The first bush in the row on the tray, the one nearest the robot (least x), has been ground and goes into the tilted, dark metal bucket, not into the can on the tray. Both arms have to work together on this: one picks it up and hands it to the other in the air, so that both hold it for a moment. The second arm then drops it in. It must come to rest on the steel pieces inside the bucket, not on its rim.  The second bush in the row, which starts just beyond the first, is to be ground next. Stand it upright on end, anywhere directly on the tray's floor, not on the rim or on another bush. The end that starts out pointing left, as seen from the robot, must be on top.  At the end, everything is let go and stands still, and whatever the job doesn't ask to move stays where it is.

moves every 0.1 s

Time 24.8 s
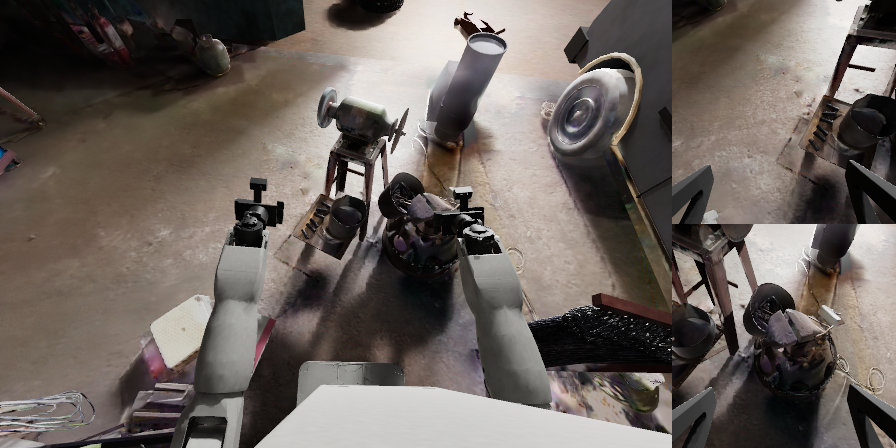C562 R593683361510564577599485500089e584649211 L446677367491559580599517499089e453649215 E500562

B505501500
R505503498 B510502498
R504503498 B515502497
R503503499 B518503497
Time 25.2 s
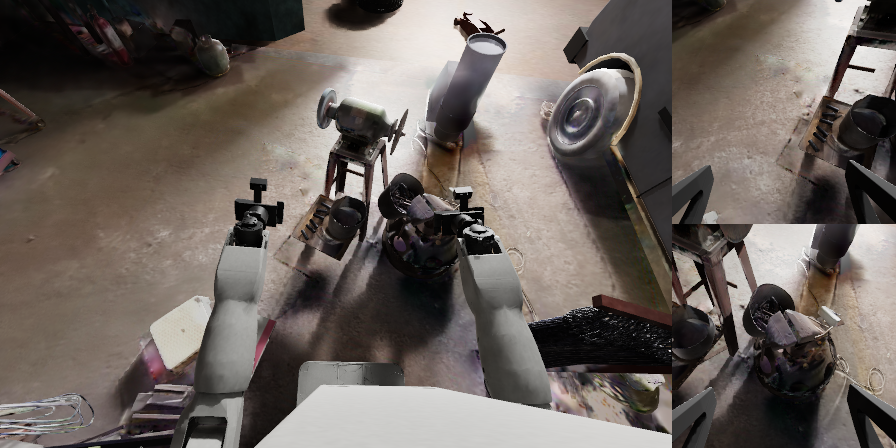C562 R593683361510564577599485500089e584649211 L446677367491559580599517499089e453649215 E500562

R502502499 B520503497
B520504497
B520504497
B520504497
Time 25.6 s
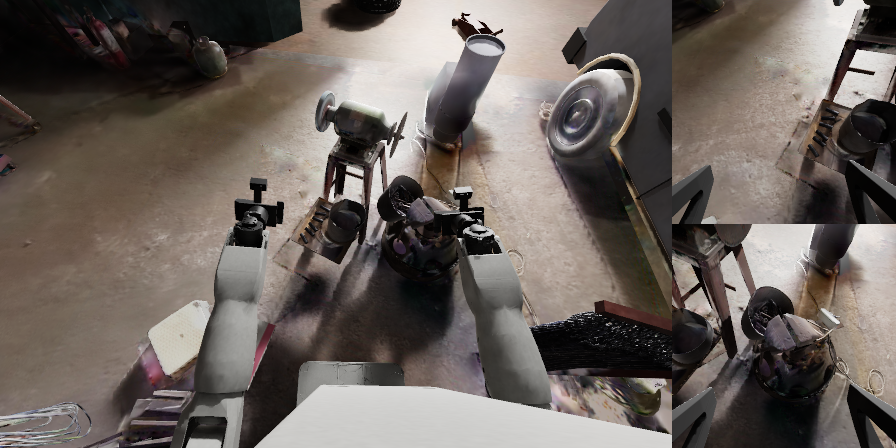C562 R593683361510564577599485500089e584649211 L446677367491559580599517499089e453649215 E500562

B520504497
B520504497
B520504497
B520504497
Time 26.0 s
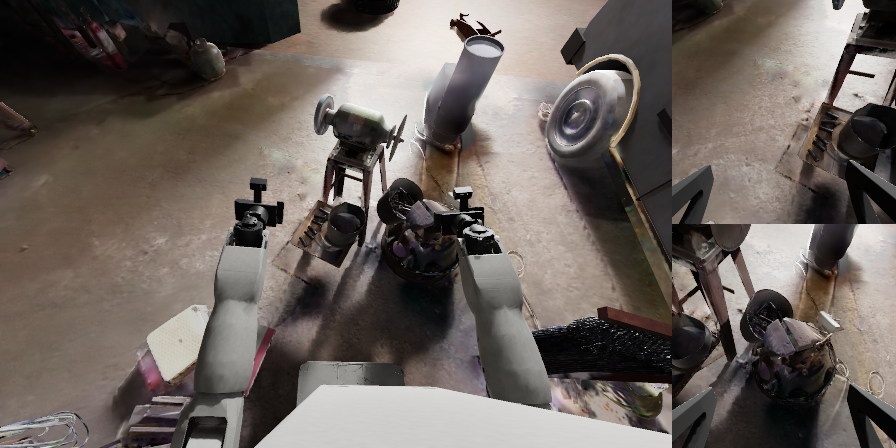C562 R593683361510564577599485500089e584649211 L446677367491559580599517499089e453649215 E500562

B520504497
B520504497
B520504497
B520504497
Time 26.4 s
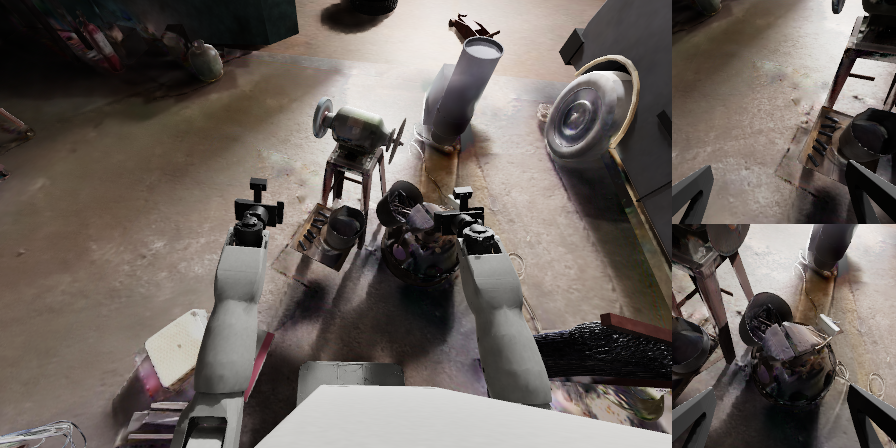C562 R593683361510564577599485500089e584649211 L446677367491559580599517499089e453649215 E500562

B520504497
B520504497
B520504497
B520504497
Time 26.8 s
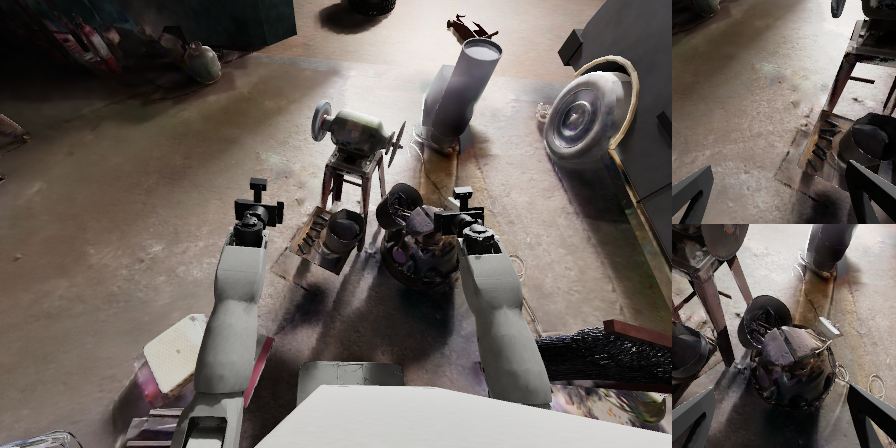C562 R593683361510564577599485500089e584649211 L446677367491559580599517499089e453649215 E500562

B520504497
B520504497
B520504497
B520504497
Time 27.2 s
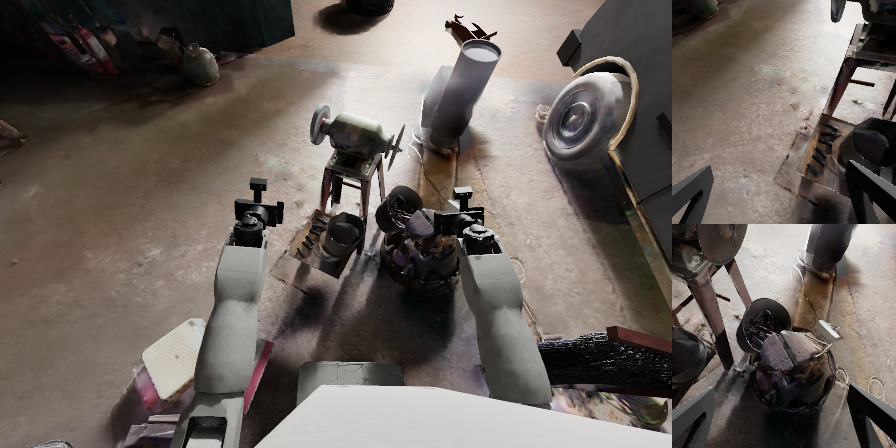C562 R593683361510564577599485500089e584649211 L446677367491559580599517499089e453649215 E500562

B520504497
B520504497
B520504497
B520504497
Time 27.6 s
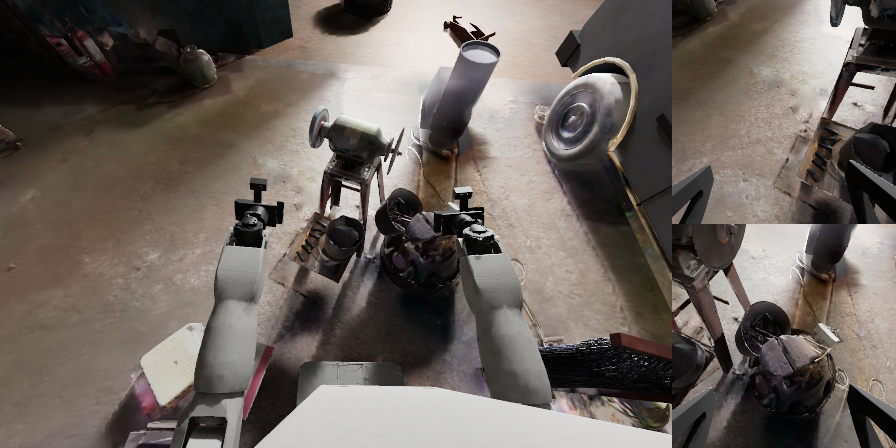C562 R593683361510564577599485500089e584649211 L446677367491559580599517499089e453649215 E500562

B520504497
B520504497
B520504497
B520504497
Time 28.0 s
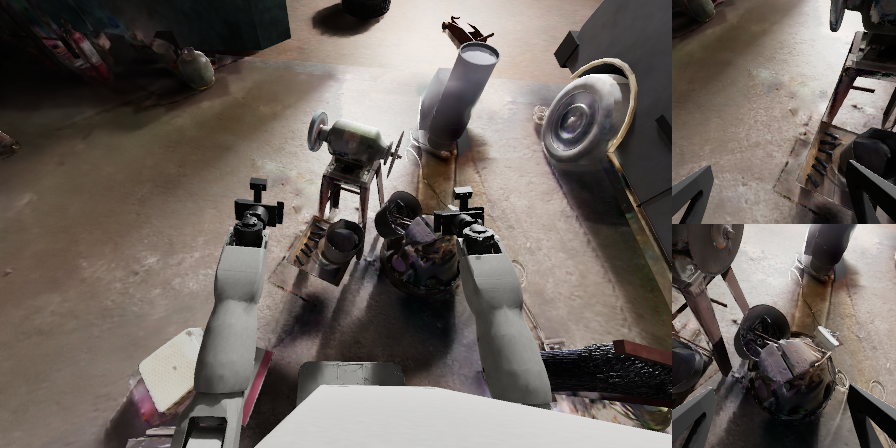C562 R593683361510564577599485500089e584649211 L446677367491559580599517499089e453649215 E500562

B520504497
B520504497
B520504497
B520504497
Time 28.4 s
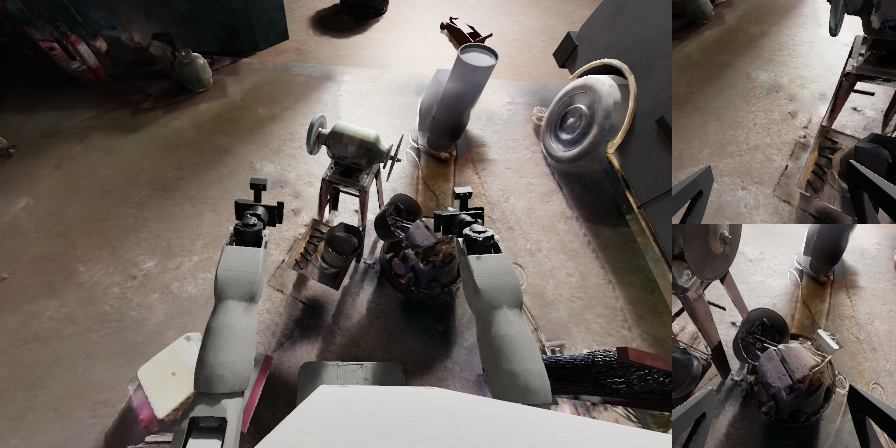C562 R593683361510564577599485500089e584649211 L446677367491559580599517499089e453649215 E500562

B520504497
B520504497
B520504497
B520504497
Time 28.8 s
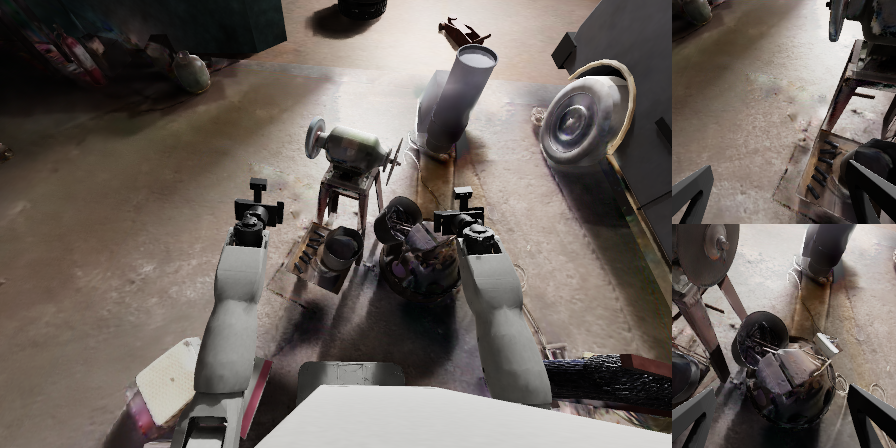C562 R593683361510564577599485500089e584649211 L446677367491559580599517499089e453649215 E500562

B520504497
B520504497
B520504497
B520504497
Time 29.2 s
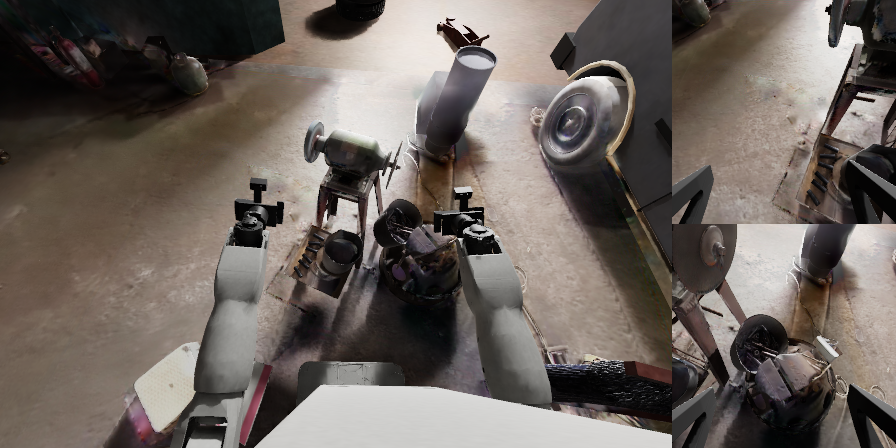C562 R593683361510564577599485500089e584649211 L446677367491559580599517499089e453649215 E500562

B520504497
B520504497
B520504497
B520504497
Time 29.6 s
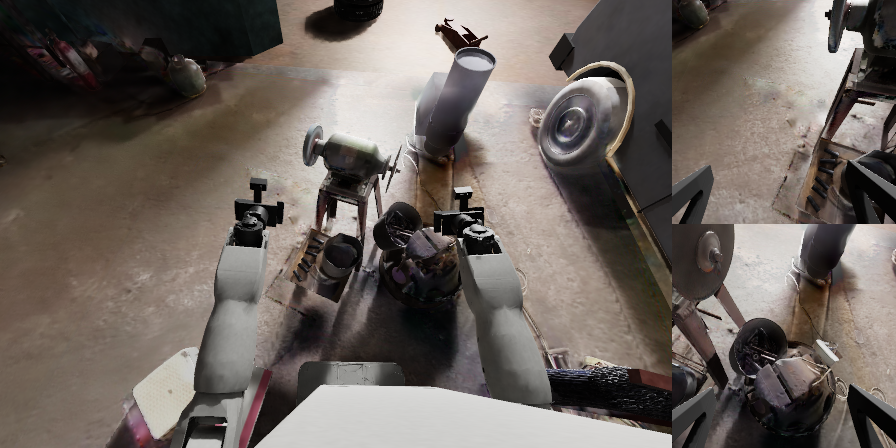C562 R593683361510564577599485500089e584649211 L446677367491559580599517499089e453649215 E500562

B520504497
B520504497
B520504497
B520505497
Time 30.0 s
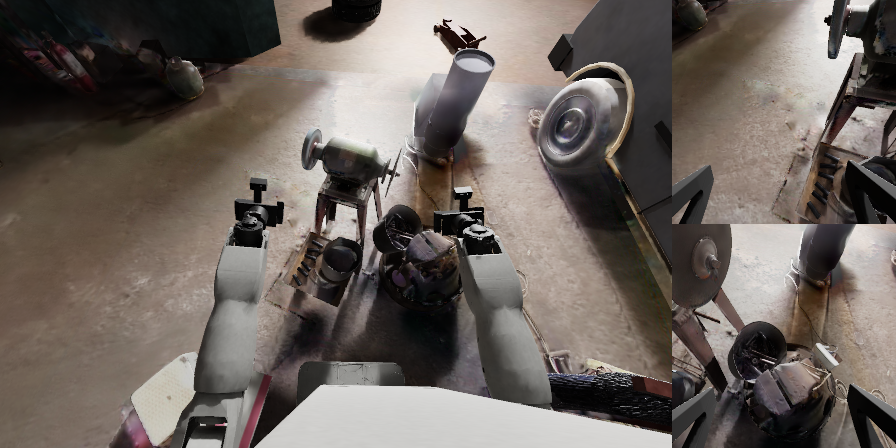C562 R593683361510564577599485500089e584649211 L446677367491559580599517499089e453649215 E500562

B520505497
B520505497
B520504497
B520504497
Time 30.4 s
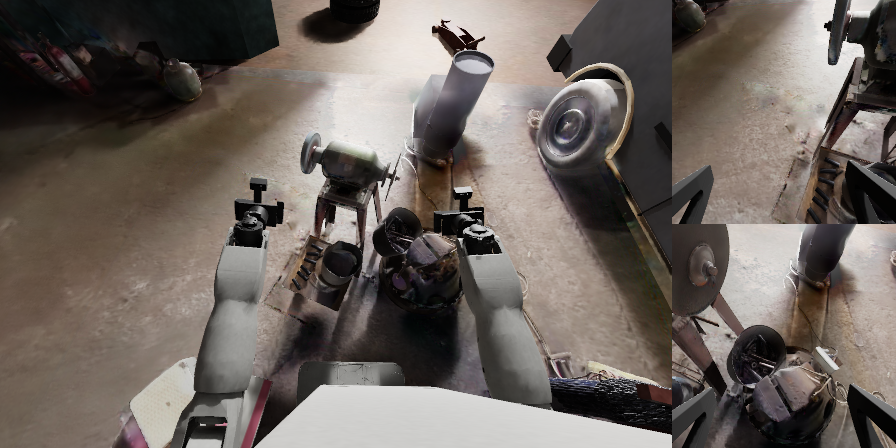C562 R593683361510564577599485500089e584649211 L446677367491559580599517499089e453649215 E500562

B520504497
B520504497
B520504497
B520504497
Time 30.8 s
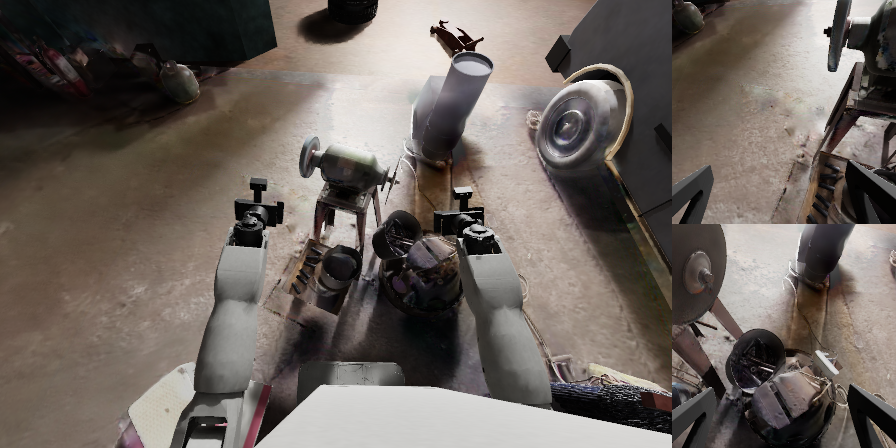C562 R593683361510564577599485500089e584649211 L446677367491559580599517499089e453649215 E500562

B520504497
B520504497
B520504497
B520504497
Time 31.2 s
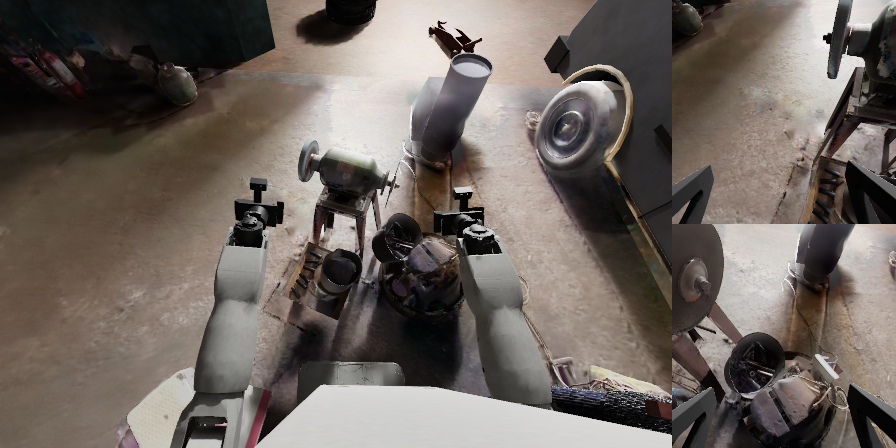C562 R593683361510564577599485500089e584649211 L446677367491559580599517499089e453649215 E500562

B520504497
B520504497
B520504497
B520504497
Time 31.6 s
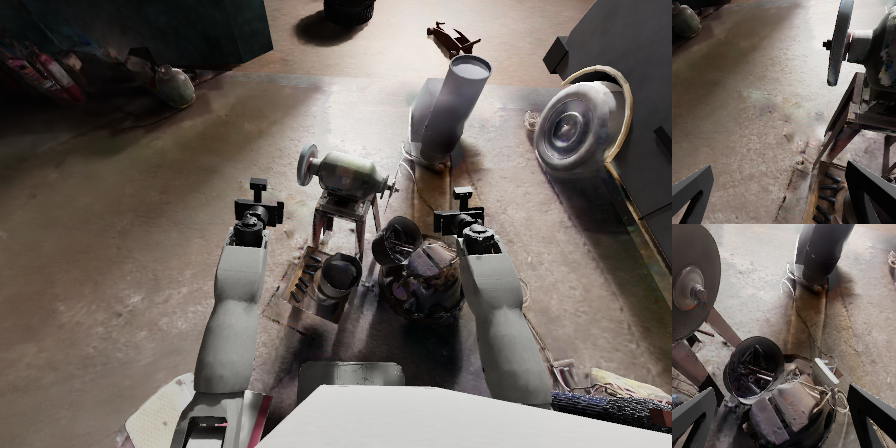C562 R593683361510564577599485500089e584649211 L446677367491559580599517499089e453649215 E500562

B520504497
B520504497
B520504497
B520504497
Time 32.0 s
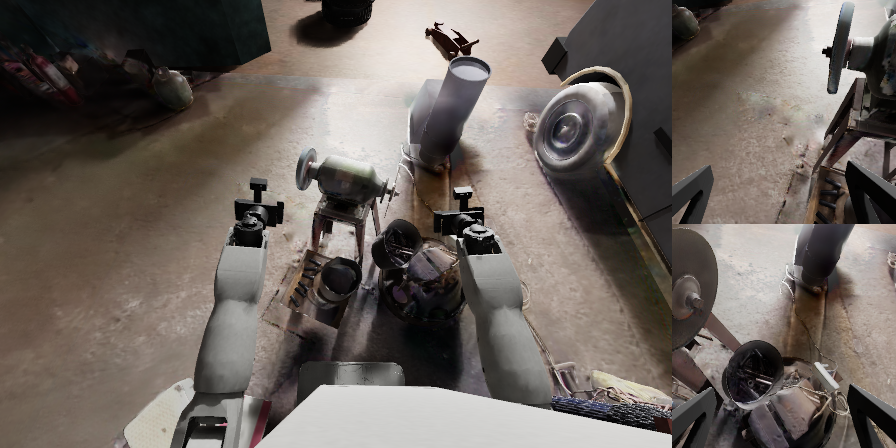C562 R593683361510564577599485500089e584649211 L446677367491559580599517499089e453649215 E500562

B520504497
B520505497
B520505497
B520505497
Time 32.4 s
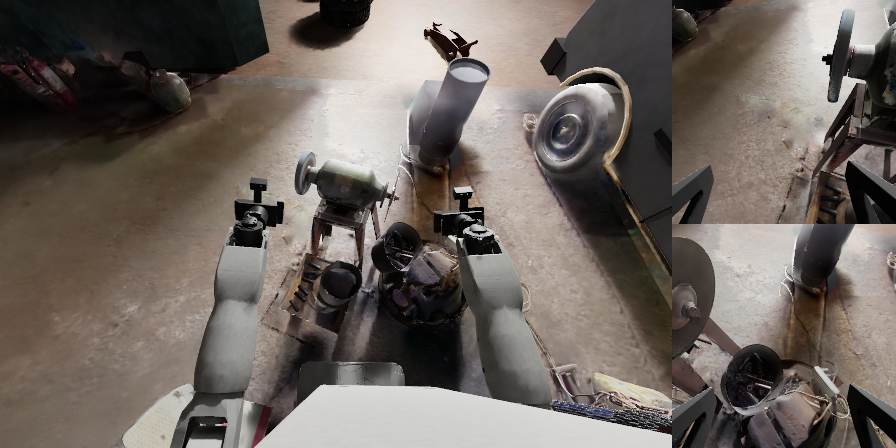C562 R593683361510564577599485500089e584649211 L446677367491559580599517499089e453649215 E500562

B520504497
B520504497
B520504497
B520504497
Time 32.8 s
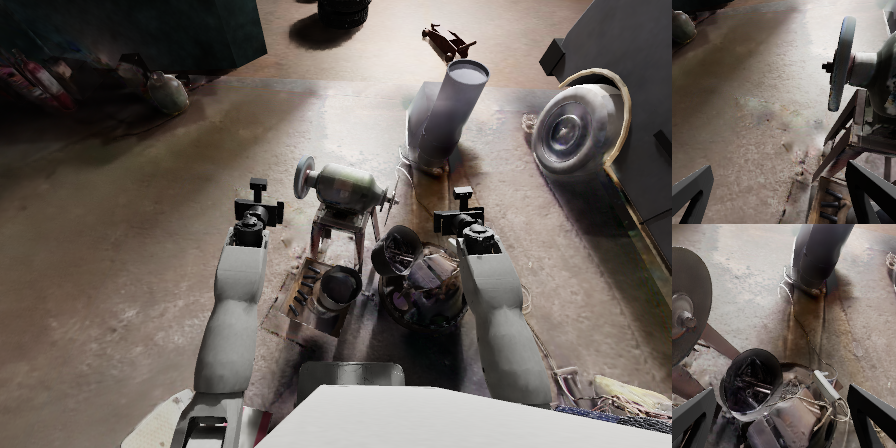C562 R593683361510564577599485500089e584649211 L446677367491559580599517499089e453649215 E500562

B520504497
B520504497
B520504497
B520504497
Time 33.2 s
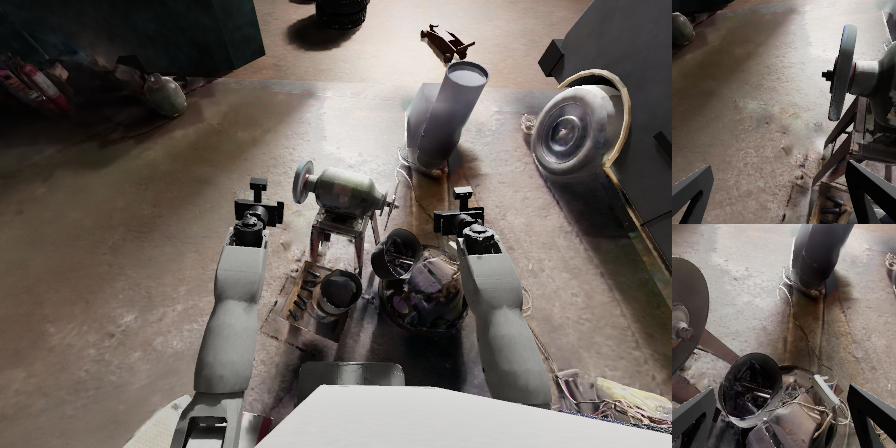C562 R593683361510564577599485500089e584649211 L446677367491559580599517499089e453649215 E500562

B520504497
B520504497
B520504497
B515504498
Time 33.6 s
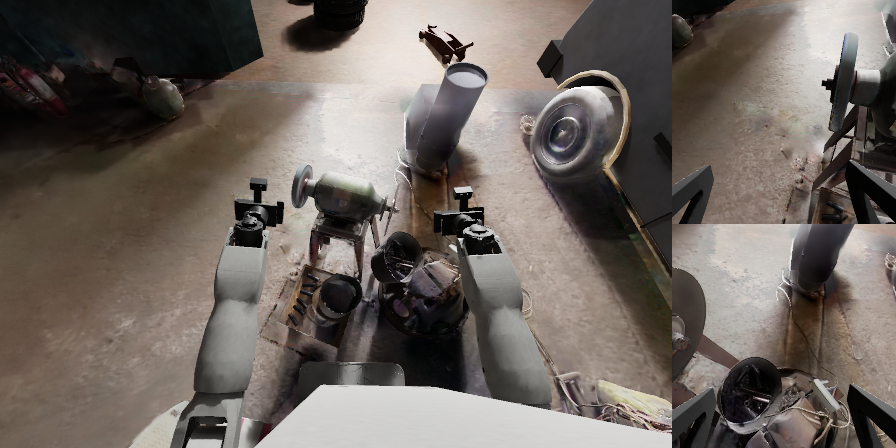C562 R593683361510564577599485500089e584649210 L446677367491559580599517499089e453649214 E500562

B510503499
B505502500
hold
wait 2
R491502495500497501500 L500506495497499498500
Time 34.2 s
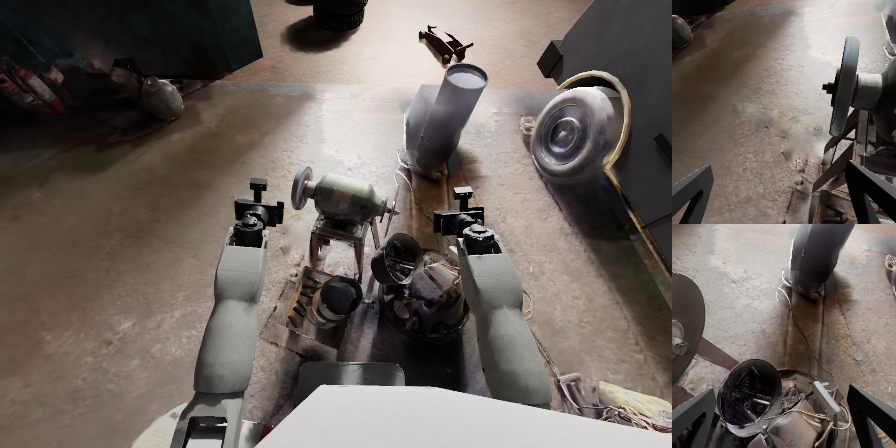C562 R593683361509564577599485500089e584649210 L446677367491560580599516499089e453649215 E500562

R483504489500495501500 L500513490495498497500
R470509479500490502495 L500522482491496494495
R460513472501487503495 L502529477488494492495
R454516465501485503492 L503539470484493489491
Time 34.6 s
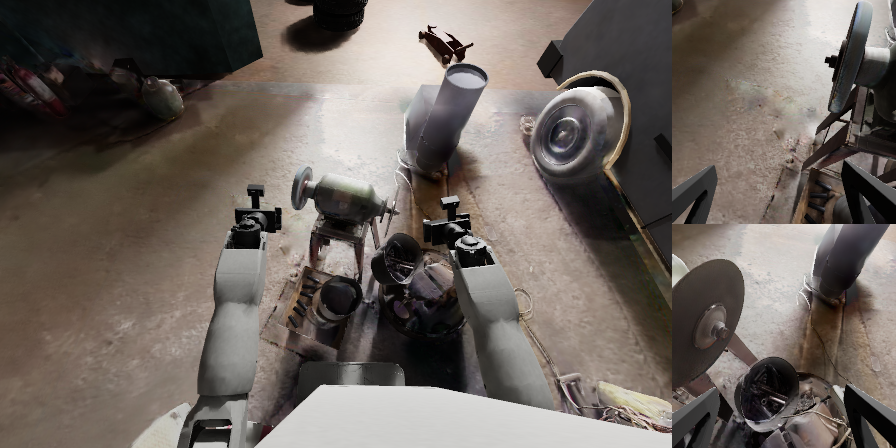C562 R580686354497562578598488514084e586649203 L445685360492570571600508503083e456649214 E500562

R452517462500484503495 L504544467482492488494
R449516461500483503492 L503545466481492488491
R450514463501483503495 L504545466481492488495
R451514464501483503492 L500547462479493488491e421489496
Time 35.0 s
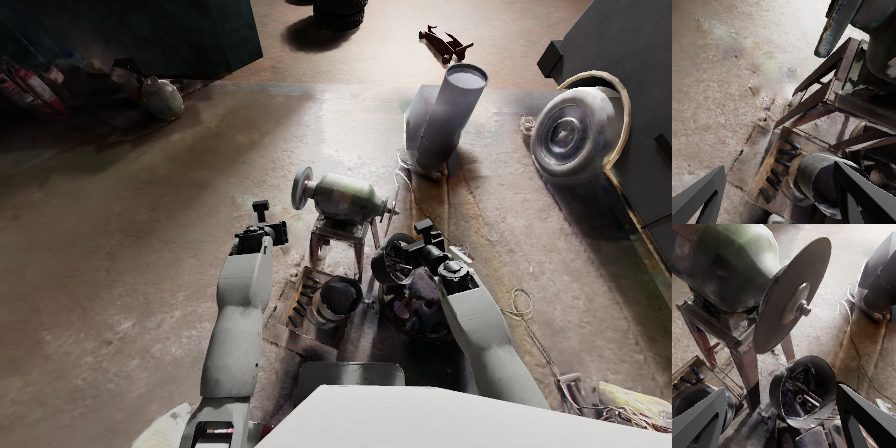C562 R561691341478561576594492534074e590647193 L451697352500582557599493510072e456650212 E500562

R451515463500483503495 L485554454476490489495e420485500
R451514463501484503493 L486561448472489487491e430485503
R450514464501484503500 L492566444470489485495e441485506
R449514464501483503492 L492568442469488484491e451486509
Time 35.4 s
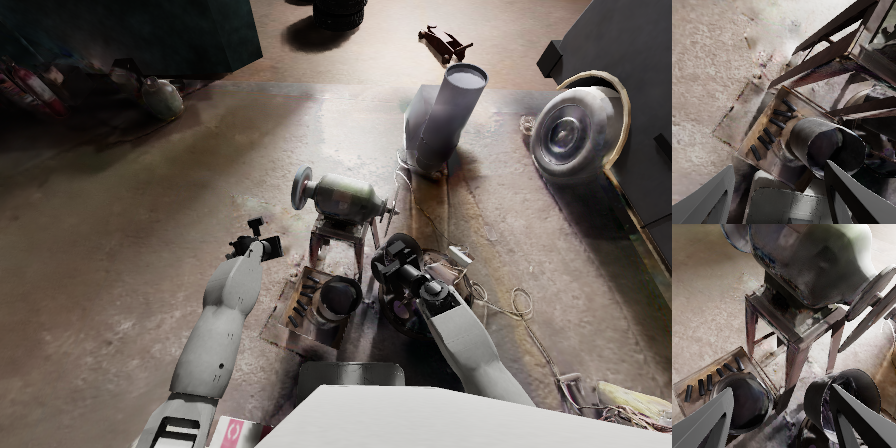C562 R537696326455557568582496557064e594645187 L448713338506593535596485523059e437646213 E500562

R450514464501483503495 L492568442469488484495e460488511
R453515465501483503492 L491563446471488484491e467489515
R452516464500483503495 L489559450473488486494e473490517
R450515465501484503492 L487553457476489488491e478491520
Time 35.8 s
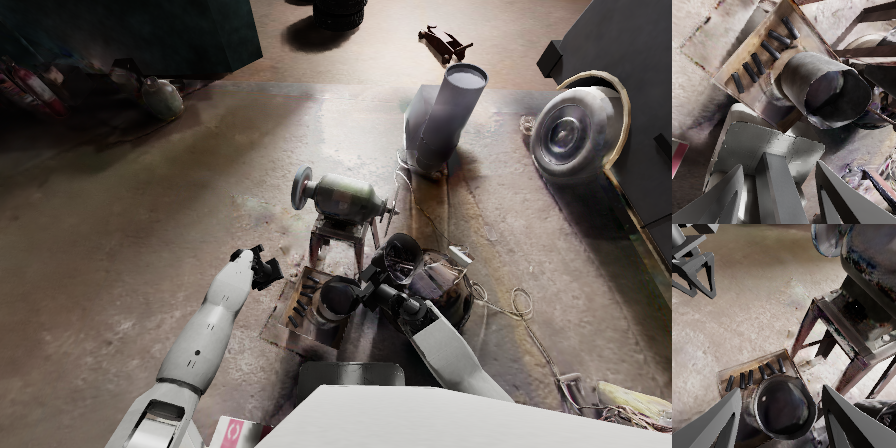C562 R515702311437554556566499575054e595644186 L450735319525597503587476543047e427643217 E500562

R451513468501484503495 L489545465480491490495
R456511473501485503494 L491533476485493492493
R461509478502487503500 L495527480487494493500e485491524
R471507484501491502500 L497520486491496495500e486491521
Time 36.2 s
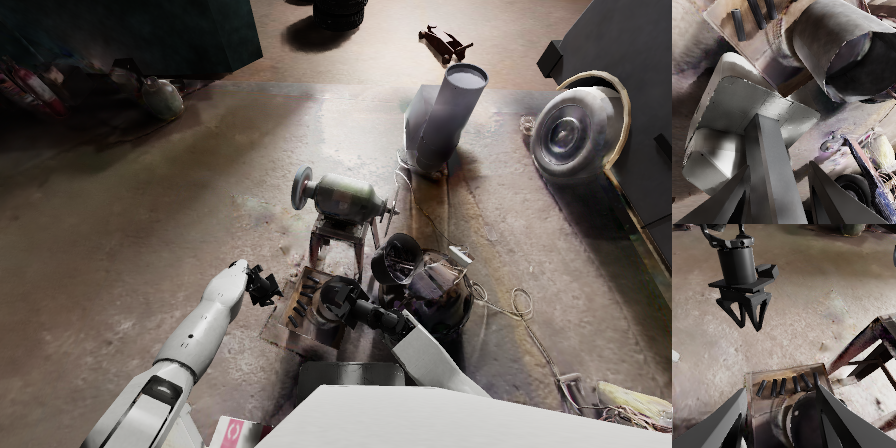C562 R497706299425550542549501587047e594645188 L450749307537591484580477556039e423641225 E500562

R480505489501494501500 L492514492494497497500
R490501496501497501500 L489506500497498500500
R497500500 L495501502
hold
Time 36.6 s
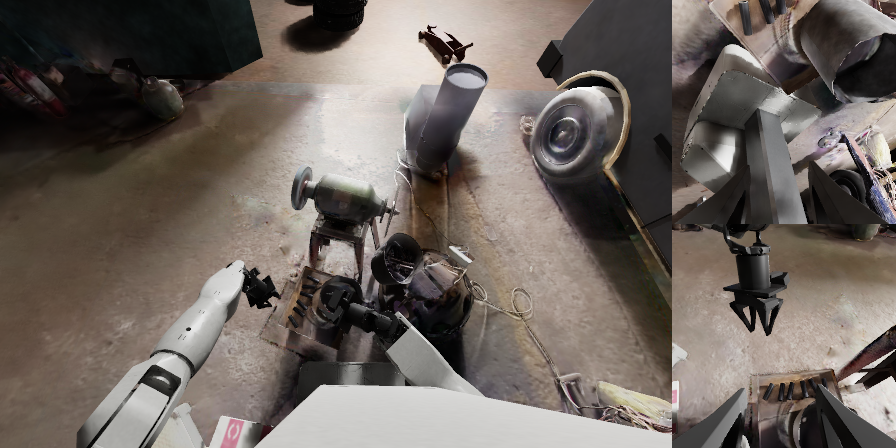C562 R494707297423549540546500589047e593646189 L447752307538591482578479558039e421640228 E500562

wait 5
R500507500e500507501 L500507499e500507499
R500514500e500514501 L500514499e500514499
R500520500e500520501 L500520500e500520500
R500524500e500523500 L500523501e500523500
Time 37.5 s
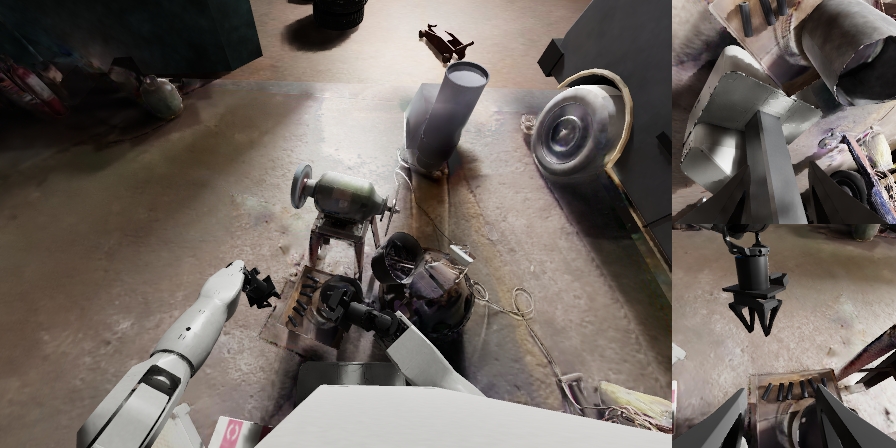C562 R494707297423549540546500589047e593646190 L447751307538591482578479558039e421639228 E500562

R500524499e500523500 L500523500e500523500
R500524500e500523500 L500524500e500523500
R500523500e500523500 L500523500e500523500
R500523500e500523500 L499523500e500523500
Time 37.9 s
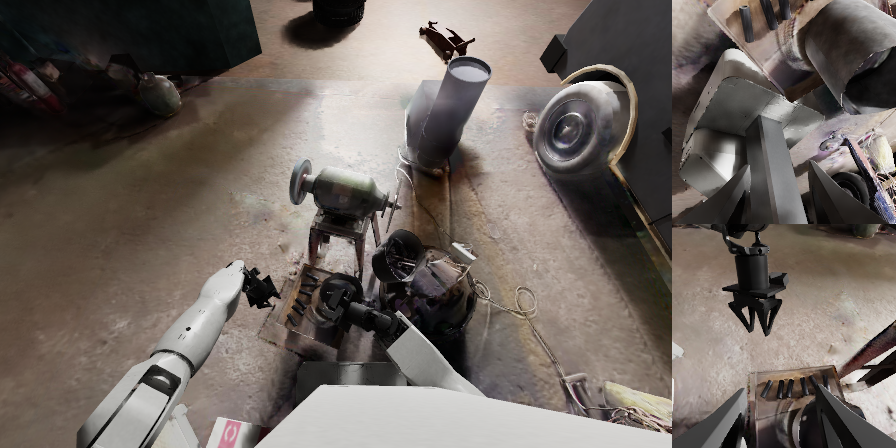C562 R494707297423549540546500589047e593646190 L447751306538591482578479558039e421639228 E500562

R500523500e500523500 L500524499e500523499
R500523500e500523500 L500523500e500523500
R500523500e500523500 L500523500e500523500
R500523499e500523500 L500524500e500523500
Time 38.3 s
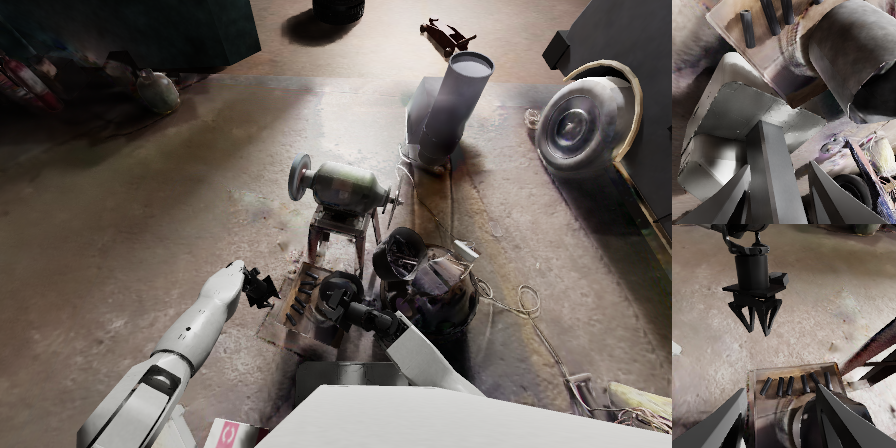C562 R494707297423549540546500589047e593646190 L447751306538591482578479558039e421639228 E500562

R500523499e500523500 L500523500e500523500
R500523500e500523500 L500523500e500523500
R500523500e500523500 L500524500e500523500
R500523500e500524500 L500524501e500523500
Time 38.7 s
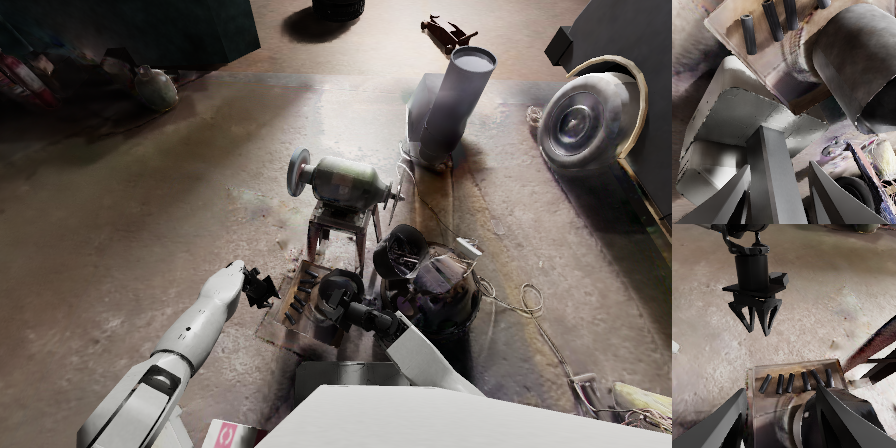C562 R494707297423549540546500589047e593645190 L447751306538591482578479558039e421639228 E500562

R500523500e500524500 L499524500e500523500
R500524500e500523500 L499524499e500523499
R500524499e500523500 L499524499e500523499
R500523500e500523500 L500523500e500523499
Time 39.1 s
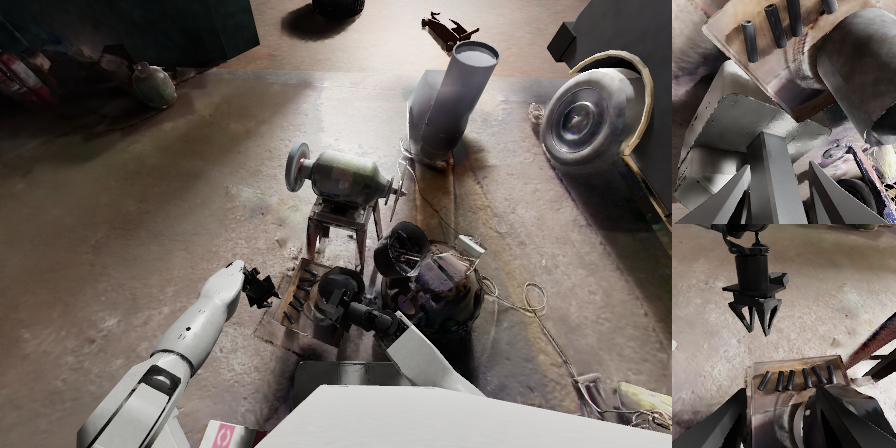C562 R494707297423549540546500589047e593646190 L447751306538591482578479558039e421639228 E500562

R500523500e500523500 L500523500e500523500
R500523500e500523500 L500524500e500523500
R500523500e500523500 L500523500e500523500
R500523500e500523500 L500523500e500523499
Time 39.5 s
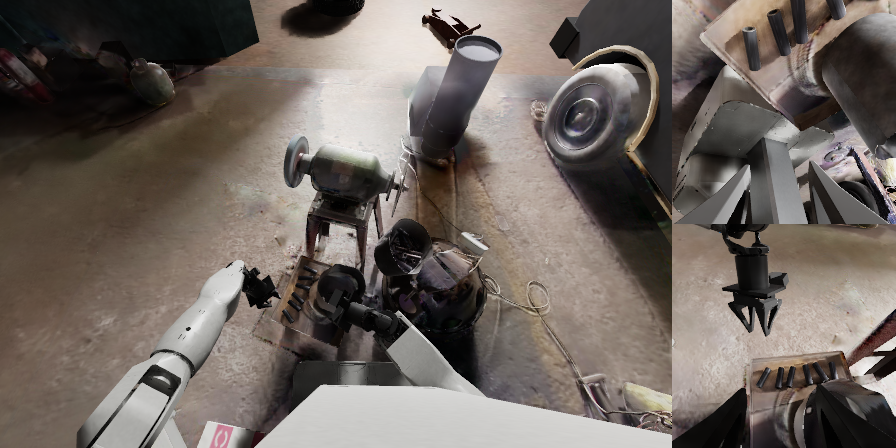C562 R494707297423549540546500589047e593646190 L447751306538591482578479558039e421639228 E500562

R500523500e500523500 L500524499e500523499
R500523500e500523500 L500524500e500523500
R500523500e499523500 L500523500e500523500
R500523500e499523500 L500523500e500523500
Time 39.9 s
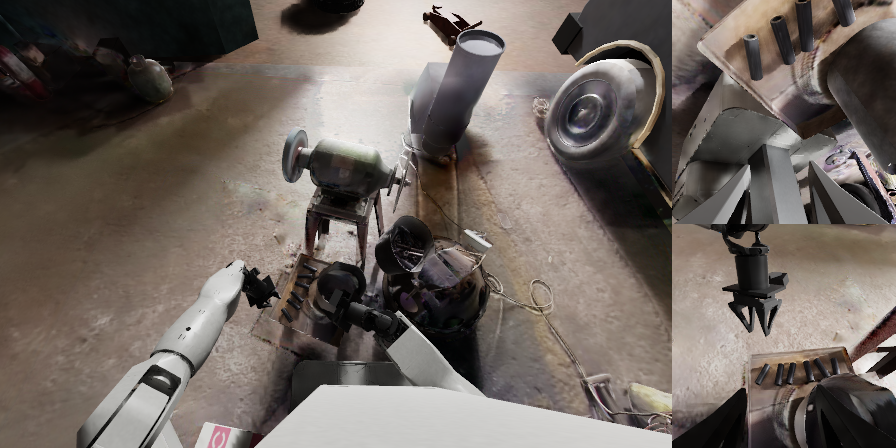C562 R494707297423549540546500589047e593646190 L447751306538591482578479558039e421639228 E500562

R500524500e500523500 L500524500e500523500
R500524500e500523500 L500523501e500523500
R500523500e500523500 L499524500e500523499
R500523500e500523500 L500524500e500523499
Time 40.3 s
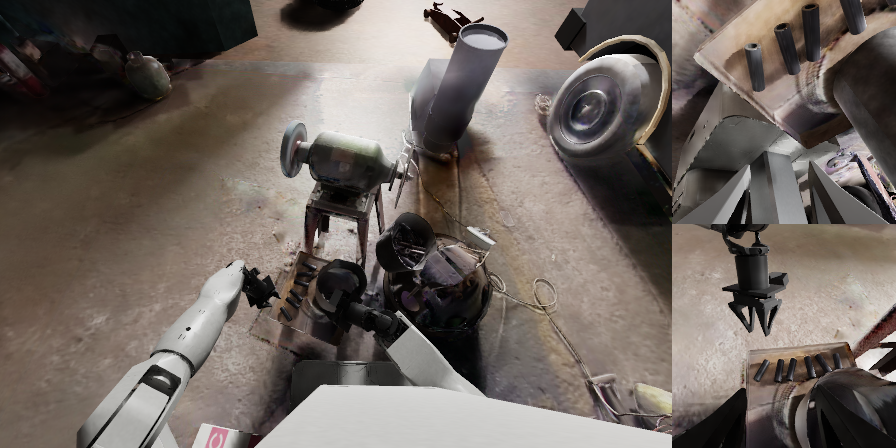C562 R494707297423549540546500589047e593646190 L447751306538591482578479558039e421639228 E500562

R500523500e500523500 L500524499e500523499
R500524499e500523500 L500524499e500523499
R500524499e500523500 L500524500e500523499
R500523500e500523500 L499523500e500523500
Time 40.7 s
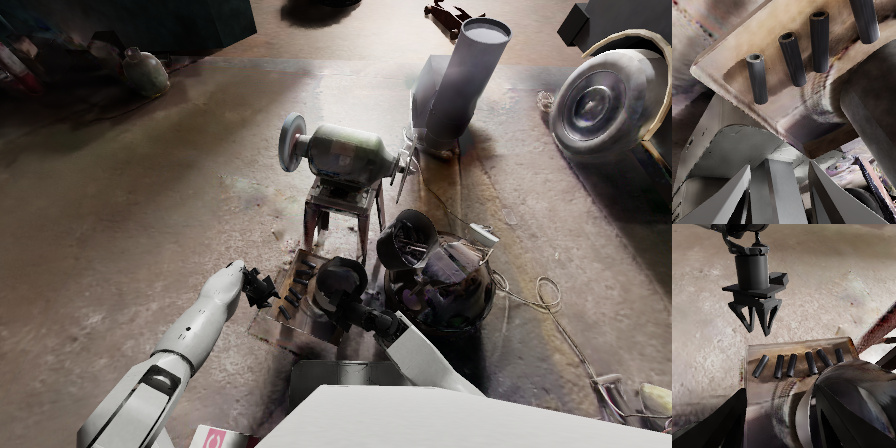C562 R494707297423549540546500589047e593646190 L447751306538591482578479558039e421639228 E500562

R500523500e500523500 L499523500e500523499
R500523500e500523500 L500524499e500523499
R500523500e500523500 L500524500e500523500
R500524500e500523500 L500523500e500523500
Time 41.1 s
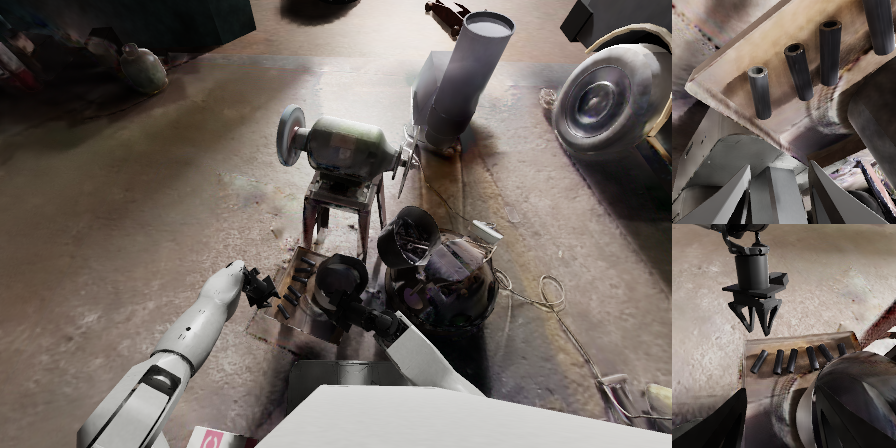C562 R494707297423549540546500589047e593646190 L447751306538591482578479558039e421639228 E500562

R500523500e500523500 L499523500e500523500
R500523500e500523500 L500524500e500523500
R500523500e500523500 L500524500e500523500
R500523500e500523500 L500524500e500523499
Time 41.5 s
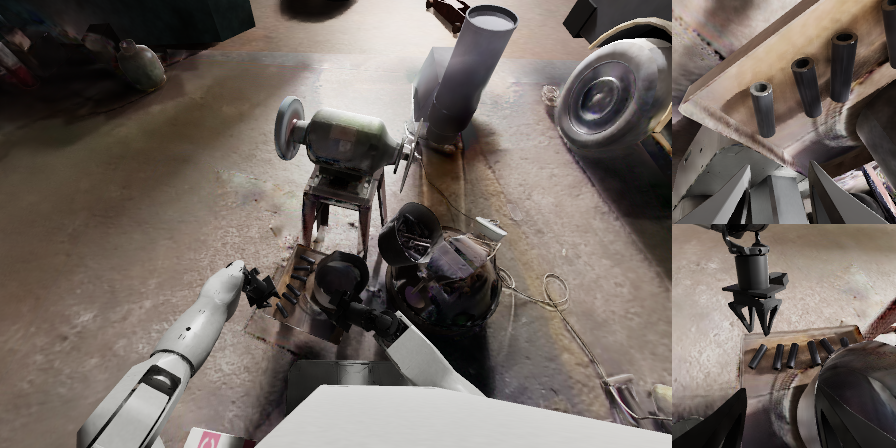C562 R494707297423549540546500589047e593645190 L447751306538591482578479558039e421639228 E500562

R500518500e500517500 L499518499e500517499
R500512500e500511500 L499511500e500511499
R500506500e500507500 L500506500e499507499
R500504500e500506500 L500505500e499506499
